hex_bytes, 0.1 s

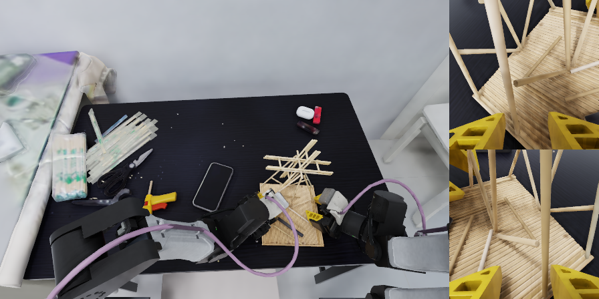R 223 685 254, -68 45 58, 59 -15 80, 37. L 93 682 260, 56 56 61, 58 25 -77, 33. Camera 712, -3 83 55, 100 3 0

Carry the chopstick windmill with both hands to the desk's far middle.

8007FB7FF8008008009EA7FC8047FC800800800A81
